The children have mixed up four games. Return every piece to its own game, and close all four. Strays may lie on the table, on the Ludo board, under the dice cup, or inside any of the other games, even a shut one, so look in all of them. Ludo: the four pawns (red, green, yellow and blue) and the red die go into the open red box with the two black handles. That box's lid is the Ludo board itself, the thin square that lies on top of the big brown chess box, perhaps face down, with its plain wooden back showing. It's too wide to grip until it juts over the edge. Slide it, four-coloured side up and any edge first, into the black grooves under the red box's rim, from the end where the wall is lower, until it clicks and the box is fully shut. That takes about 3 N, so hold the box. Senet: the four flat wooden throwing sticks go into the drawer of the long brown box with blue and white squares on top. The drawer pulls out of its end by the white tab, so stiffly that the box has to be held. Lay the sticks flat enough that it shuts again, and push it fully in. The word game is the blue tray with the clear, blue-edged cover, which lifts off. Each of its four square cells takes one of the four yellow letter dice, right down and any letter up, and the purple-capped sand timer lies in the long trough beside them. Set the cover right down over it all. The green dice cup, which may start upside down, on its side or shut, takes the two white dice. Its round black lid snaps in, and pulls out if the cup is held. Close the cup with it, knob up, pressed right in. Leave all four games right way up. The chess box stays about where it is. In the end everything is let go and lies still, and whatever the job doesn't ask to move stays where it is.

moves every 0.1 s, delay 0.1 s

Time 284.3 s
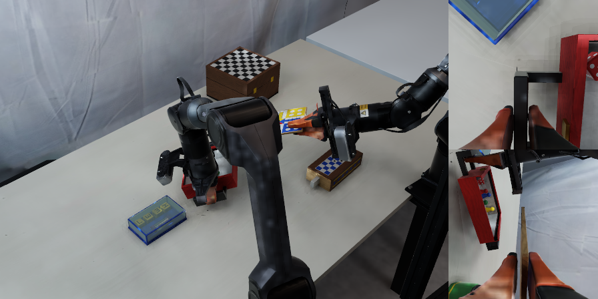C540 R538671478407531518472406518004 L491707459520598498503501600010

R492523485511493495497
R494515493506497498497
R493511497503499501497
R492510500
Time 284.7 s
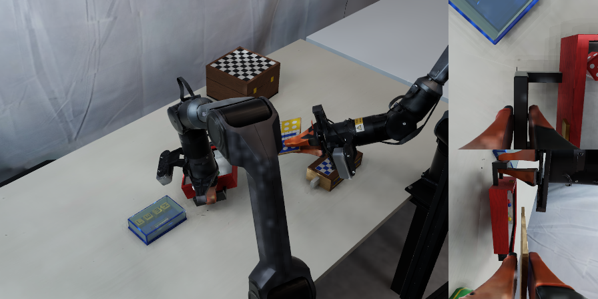C540 R536679473408537515463407504004 L491707459520598499503501600010

R491510501
R493506501
R494505502
R494504503
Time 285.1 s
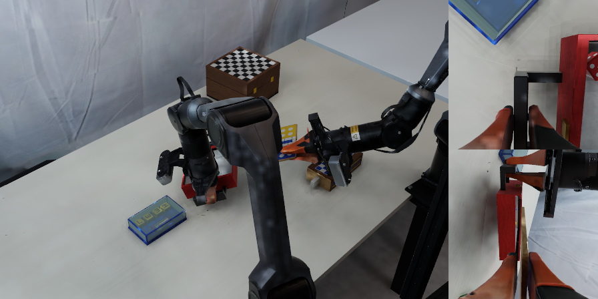C540 R534683472408537514464407503004 L491707459520598499503501600010

R494504503
R494504503
R494504504
R494504504
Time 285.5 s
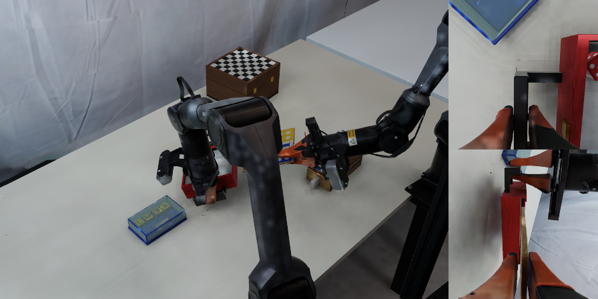C540 R533686472408537514464407503004 L491707459520598499503501600010

R495501504
R497499504
R498497504
R498497504
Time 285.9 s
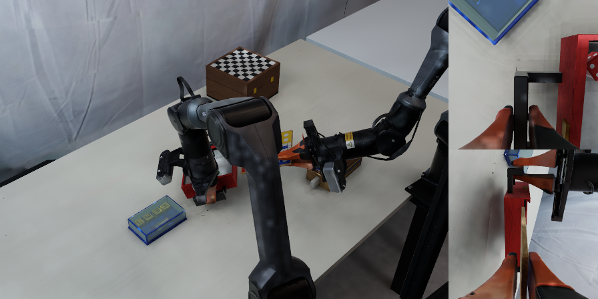C540 R532687472408536514464407503004 L491707459520598499503501600010

R498497504
R498497503
R499498502
R499499501
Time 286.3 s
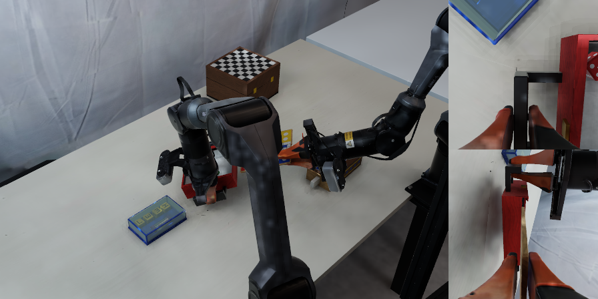C540 R532686473408535515465406504004 L491707459520598499503501600010

R500499501
hold
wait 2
R496500501
R492500501499500499497
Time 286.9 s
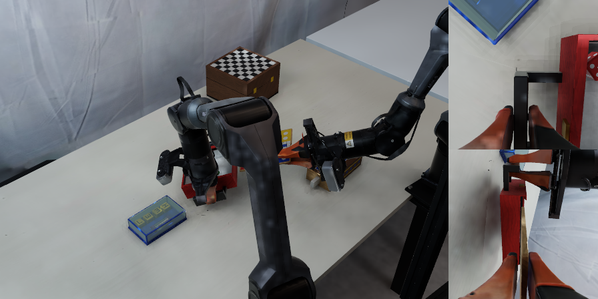C540 R531686473407535515465406504004 L491707459520598499503501600010

R490500500
R490502499498500497497
R490505499499500497497
R490507499499500497497
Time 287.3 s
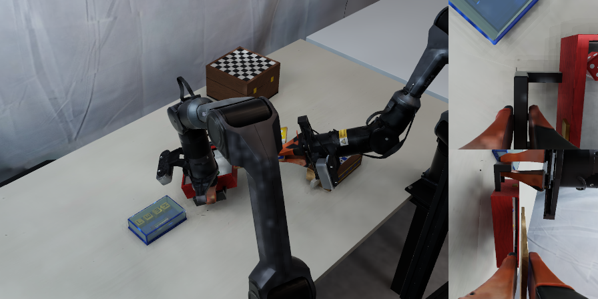C540 R528685473407534516466406506004 L491707459520598499503501600010

R491508499
R491508499
R494507499
R498505499
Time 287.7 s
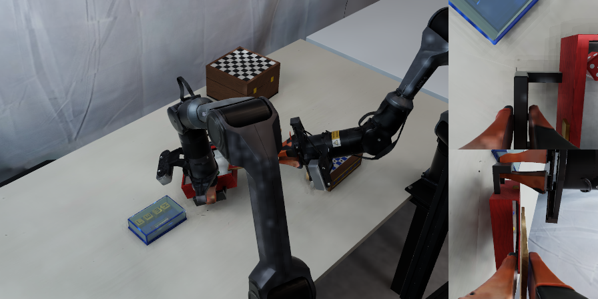C540 R524686474408535516465406506004 L491707459520598499503501600010

R501506498
R502508498
R502508498
R502506498
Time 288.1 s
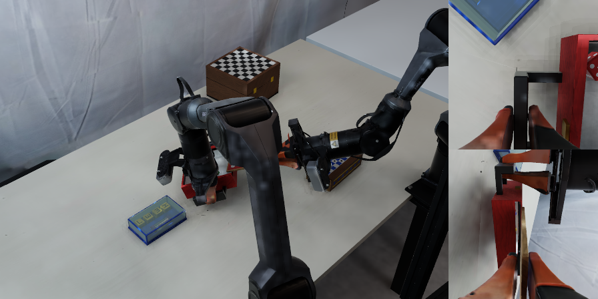C540 R524688474408536516465407506004 L491707459520598499503501600010

R502503493
R502503488
R502503490
R501502494
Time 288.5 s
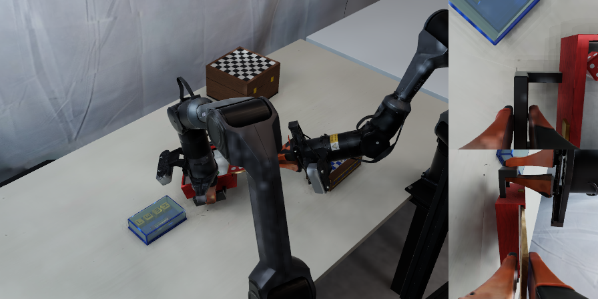C540 R524688472408536516464407507004 L491707459520598499503501600010

R501501495
R501501495
R499502498501497499497
R497502501500495499497
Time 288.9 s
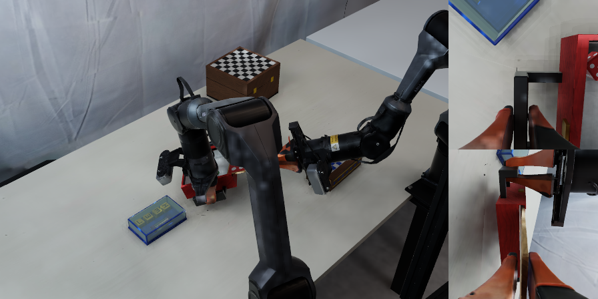C540 R524688472408536516464407507004 L491707459520598499503501600010

R496503502499493499497
R496504502498492499497
R497504502498492499497
R497504502498493499497 L502500501
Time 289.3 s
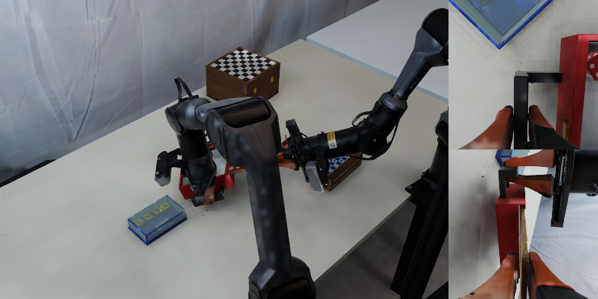C540 R523688474407536511464407505004 L490707458520598499499501600010

R496505501498493499497 L503500501500504500491
R495506501498494499497 L504500501500505500491
R491508499498495499497 L505500500500506500491
R488509499498496499497 L506500500500506499491
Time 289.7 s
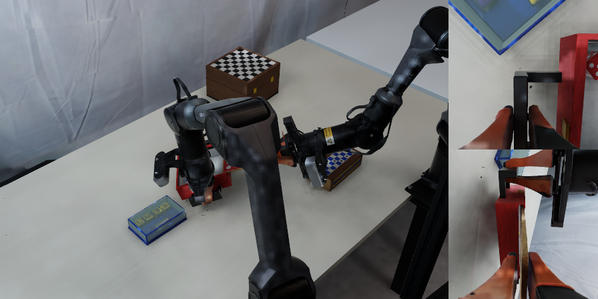C540 R521689476407535505465406504004 L488707459518598500496500600010

R486509499498497498497 L507500500499506499491
R487509499498498498497 L511500500499506498491
R488509499 L514499500499507497491
R488509499 L516499500499507496491
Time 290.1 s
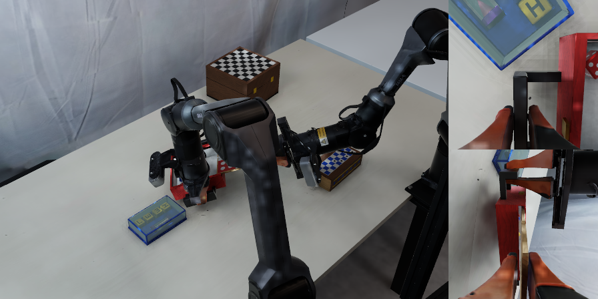C540 R518689476406535502466406503004 L485708459516599501495500600010

R488509499498499498497 L518499500499508496491
R488508500498499498497 L519499501499508496491
R490507500498500498497 L519499501499508496490
R494505502 L514499498498504496491
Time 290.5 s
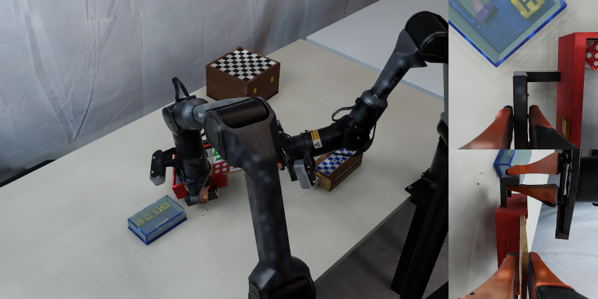C540 R514691475406535501465406503004 L487707460516599501501499600010

R497503503 L508500497498498497491
R498501502 L500501496498495499491
R499500502 L497501496498496500491
R499500503 L497501496499496500491
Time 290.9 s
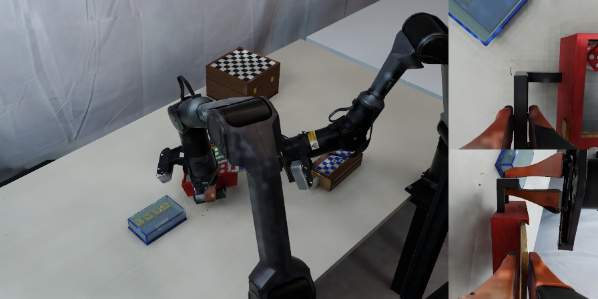C540 R513692475407536501464407503004 L491707460519598500505499600010

R500501502 L497501497499497500491
L497501497
L498501498
L499501498
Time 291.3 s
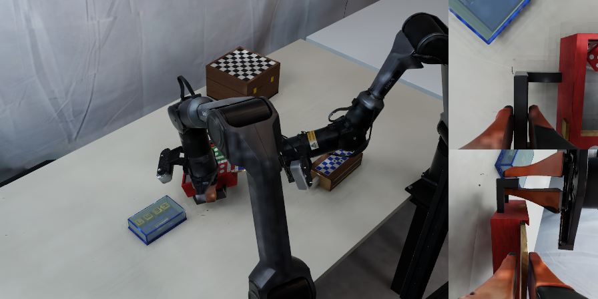C540 R513692475407536500464407504004 L491707460520598499504500600010

L499501499
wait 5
R497501502500499500497
R495502502
R495502503
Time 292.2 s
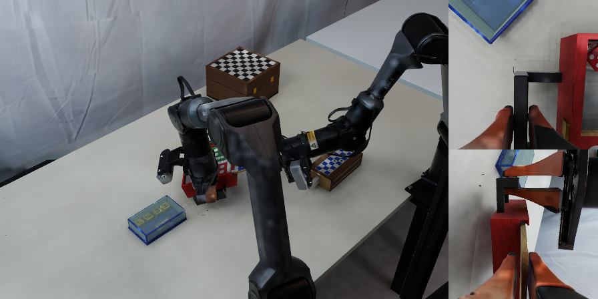C540 R513693475407536500464407504004 L491707459520598499503500600010

R494502503499498500497
R493503503
R494502503
R494503503498499499497
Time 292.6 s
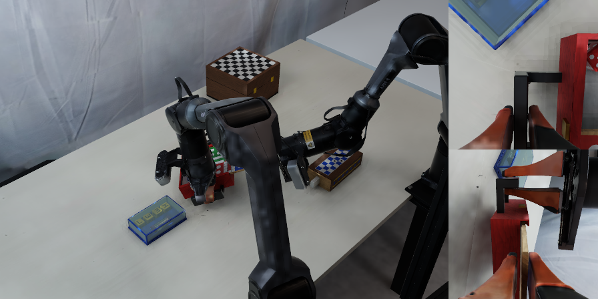C540 R511693475407536497464407503004 L489707459519598500500500600010

R493504504498498499497 L503500500500503500491
R493504505497495499497 L504499500500503500491
R494504507496493499497 L505499500500504499491
R496504506496495499497 L506499501500506499491
